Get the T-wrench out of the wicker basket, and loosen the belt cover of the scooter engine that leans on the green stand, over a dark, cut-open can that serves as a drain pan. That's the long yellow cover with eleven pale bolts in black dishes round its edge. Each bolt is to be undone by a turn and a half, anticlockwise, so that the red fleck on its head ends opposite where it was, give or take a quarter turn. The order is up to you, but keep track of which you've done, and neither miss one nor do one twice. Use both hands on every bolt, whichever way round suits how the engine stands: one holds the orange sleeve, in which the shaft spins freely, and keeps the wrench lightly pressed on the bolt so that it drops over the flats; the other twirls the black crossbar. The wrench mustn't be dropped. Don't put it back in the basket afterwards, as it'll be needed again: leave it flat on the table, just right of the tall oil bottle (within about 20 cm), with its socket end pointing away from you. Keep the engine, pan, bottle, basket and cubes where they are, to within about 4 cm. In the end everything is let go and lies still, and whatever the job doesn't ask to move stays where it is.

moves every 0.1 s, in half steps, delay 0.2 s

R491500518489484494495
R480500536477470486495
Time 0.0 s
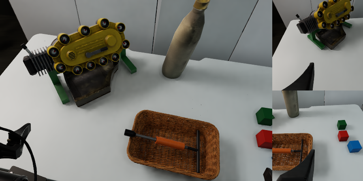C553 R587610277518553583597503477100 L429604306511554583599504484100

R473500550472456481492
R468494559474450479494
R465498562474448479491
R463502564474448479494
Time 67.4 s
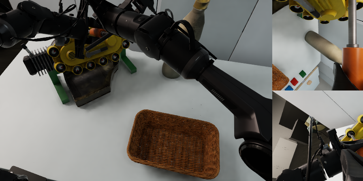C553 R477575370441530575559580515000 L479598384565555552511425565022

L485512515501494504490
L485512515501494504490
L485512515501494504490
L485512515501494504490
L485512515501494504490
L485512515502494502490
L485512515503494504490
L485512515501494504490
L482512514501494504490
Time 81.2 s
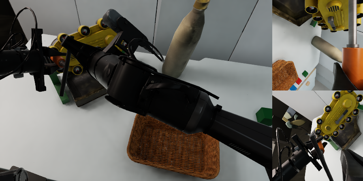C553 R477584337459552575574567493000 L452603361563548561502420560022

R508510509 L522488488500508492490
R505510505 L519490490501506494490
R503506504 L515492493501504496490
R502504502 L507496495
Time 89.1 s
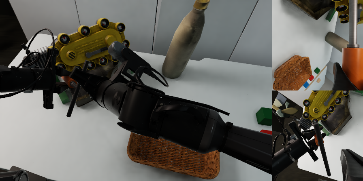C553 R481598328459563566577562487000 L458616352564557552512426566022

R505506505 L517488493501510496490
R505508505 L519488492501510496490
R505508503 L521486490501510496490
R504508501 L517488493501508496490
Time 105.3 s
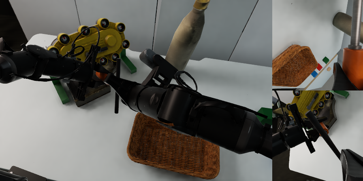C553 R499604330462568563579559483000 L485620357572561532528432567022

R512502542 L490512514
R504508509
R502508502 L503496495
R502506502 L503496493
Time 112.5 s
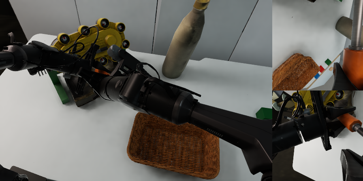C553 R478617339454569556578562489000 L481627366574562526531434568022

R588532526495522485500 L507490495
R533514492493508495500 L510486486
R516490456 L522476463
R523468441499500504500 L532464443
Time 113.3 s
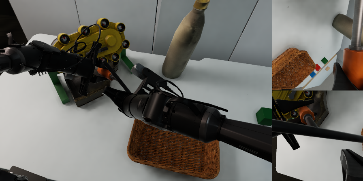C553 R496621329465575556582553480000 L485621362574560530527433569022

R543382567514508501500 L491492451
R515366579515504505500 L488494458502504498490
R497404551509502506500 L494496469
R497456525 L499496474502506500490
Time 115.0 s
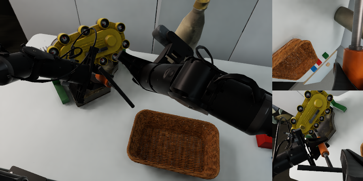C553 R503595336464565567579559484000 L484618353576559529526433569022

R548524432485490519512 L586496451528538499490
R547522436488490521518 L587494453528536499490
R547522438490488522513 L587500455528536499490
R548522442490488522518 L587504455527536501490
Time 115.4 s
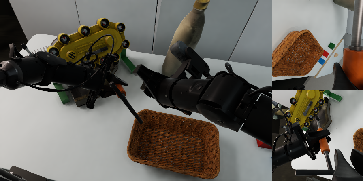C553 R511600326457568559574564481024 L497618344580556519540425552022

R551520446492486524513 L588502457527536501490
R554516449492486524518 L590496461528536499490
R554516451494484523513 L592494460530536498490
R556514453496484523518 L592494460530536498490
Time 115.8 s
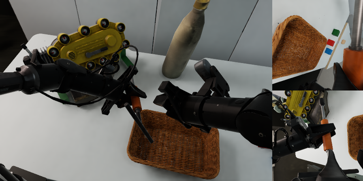C553 R521604316446567551568571480047 L511619334583555508550419531022

R558516450496482521513 L594494458530536498490
R534510463499486514507 L565496476520524498490
R512502475500490510500 L535496493512512498490
R497498486501494504500 L513496506
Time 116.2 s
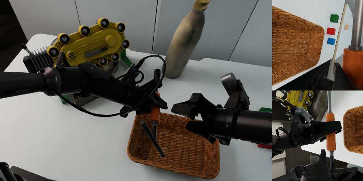C553 R530607311436562546561577480067 L523619326584554499554416510022

R499500492 L508496511
R499502492 L506496511
R499502494 L506496511
R499502494 L506496509
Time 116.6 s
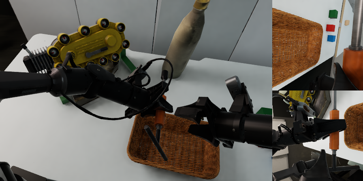C553 R532607308432559544558579483068 L527619324584554496554416503022

R499502496 L503496507
L501498506
hold
hold
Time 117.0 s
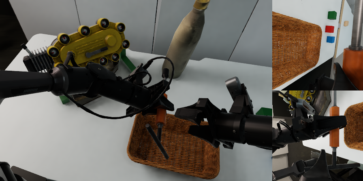C553 R532607308432559543559579483068 L528618325584554497554416502022

hold
R476520515500500500493
R451540530500500500493
R440548538500500500488
R443550541500502500491
R450544538502502500487
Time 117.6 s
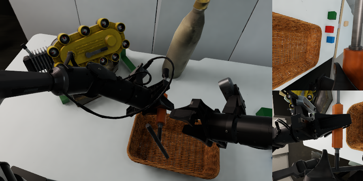C553 R527610310431559542558580484060 L528618325584554497554416502022

R456538535502502500491
R472526524502502500480
R485516515502502500484
R493508507502502498461
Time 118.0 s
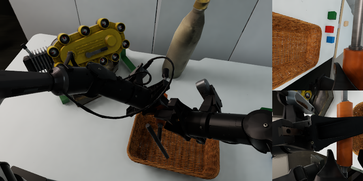C553 R519617315431559542558580483043 L528618325584554497554416502022

R495508505500500498469
R496506503500500498475
R496508503500500498475
R496508503500500498475
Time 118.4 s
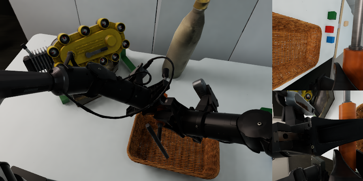C553 R518617316431558543558580484026 L528618325584554497554416502022

R496508503
R498506502
R498506500
R498504500
R498504500
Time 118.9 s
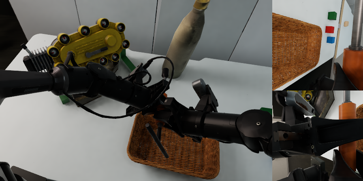C553 R518618316432558544558580484026 L527619326584554497554416502022

hold
L502498498
L501498496
L501498496
L501498496
L502498498
L502496498
L502496498500500500535
L500496498500500500535
L483488497500500500527
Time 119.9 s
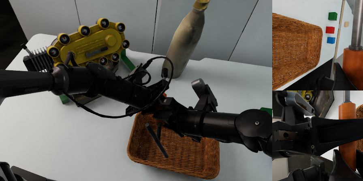C553 R518618317432559544558580484026 L527619326584554497554416503025

R505490503 L464482501502500502508
R505488503 L435470502
R505490503 L415458502
R554506516501500484490 L423464500500502502514
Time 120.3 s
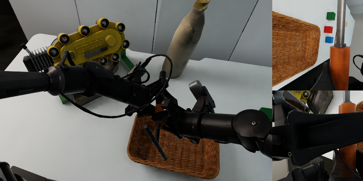C553 R517619316431560542558579483026 L526615325585553498553415503056

R601522530500500465490 L436478498499502504514
R636524542501500451490 L459512498496502509507
R644516550504498448490 L473530499494502511500
R637514560505496450490 L482538501496500511500
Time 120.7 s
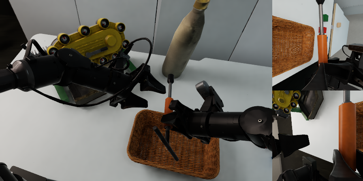C553 R527624317439569539567571480026 L516604325587549499549413501069

R630520565505496450490 L484536503496500509500
R616530576506496454490 L485536505498500509500
R604536588506496456490 L484536503498500509500
R585546606507496460490 L488532502498500509500
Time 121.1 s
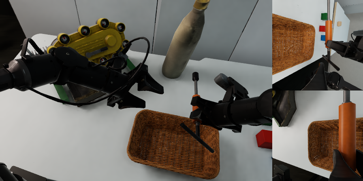C553 R550630324460584536585549480026 L515604325587550498550413502070

R572550621509496462490 L494524499497500507500
R562554635512496465490 L498516500
R555556642512498467490 L498510500
R552558647513500469490 L500506502
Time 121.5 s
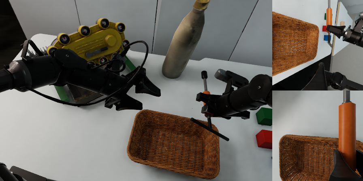C553 R564641337478593531594529482026 L513607325585552497552415502070

R550558647513500469490
R546556638513500473490
R541554631514500475490
R534552616514498479490
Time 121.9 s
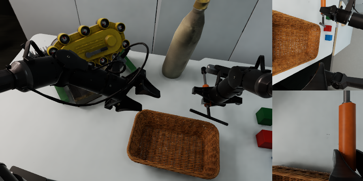C553 R572656356494596529598511483026 L513608325585553497553415503070

R530550604515498481490
R519548582514500489490
R513548567515500495490
R507528550514500499490
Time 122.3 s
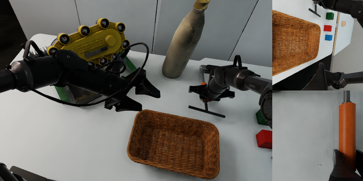C553 R577671370505596528599499485026 L513608325585553497553415503070

R504518532510500500490
R505508515506502499490
R504504509
R504506509
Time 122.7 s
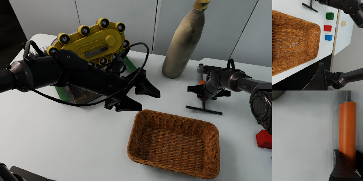C553 R578676376506594533599499485026 L513608325585553497553415503070

R501504508
R501504508
R501506508
R501504508
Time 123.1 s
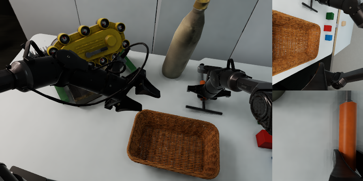C553 R579676376506594533599499484026 L513608325585553497553415503070

R501504506
R501504504
R501504504
R500504502
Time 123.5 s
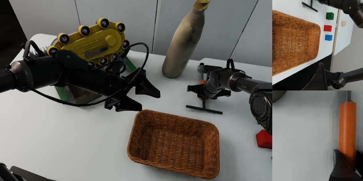C553 R579676377507594534599498485026 L513608325585553497553415503070

R500504500
R500504498
R500504498
R500504498
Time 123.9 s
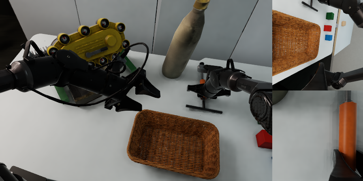C553 R579676378507593535599499485026 L513608325585553497553415503070

R500504498
R500504498
hold
R500504498
R500502498500500500523
R500502498498500500523
R499492496498500500529
R500478488496500501514
R500446480496500501513
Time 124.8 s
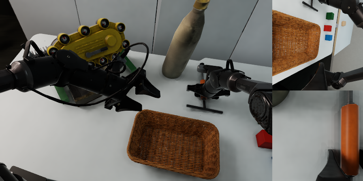C553 R579677379506593536599499485048 L513608325585553497553415503070

R499414474496500501507
R497374472498500500510
R495352472500500500507
R494388477
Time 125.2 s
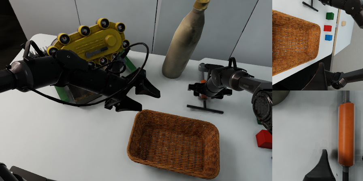C553 R579671377506594534599499485065 L513608325585553497553415503070

R493432483
R490464490
R489474494
R489474494
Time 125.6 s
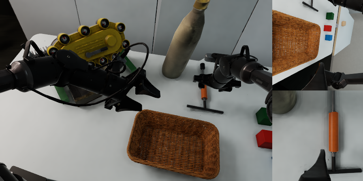C553 R580658375507593535599498484069 L513608325585553497553415503070

R489474496
R489476498
R494484499
R498490500
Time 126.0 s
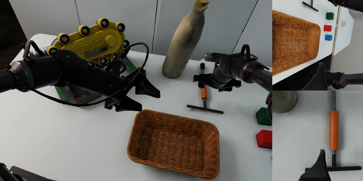C553 R579656374507594534599498484069 L513608325585553497553415503070

R500496500
hold
hold
hold
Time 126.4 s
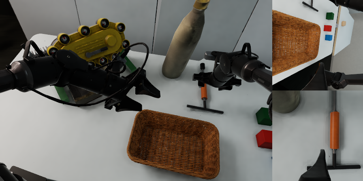C553 R579655374507594534599499485069 L513608325585553497553415503070

hold
hold
hold
hold
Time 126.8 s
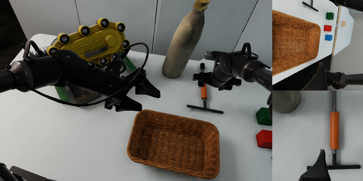C553 R579655374507594534599499485069 L513608325585553497553415503070

hold
hold
hold
hold
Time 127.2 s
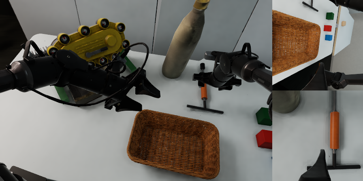C553 R579655374507594534599499485069 L513608325585553497553415503070

hold
hold
hold
hold
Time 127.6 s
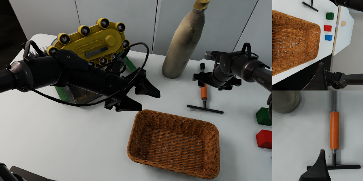C553 R579655374507594534599499485069 L513608325585553497553415503070

done
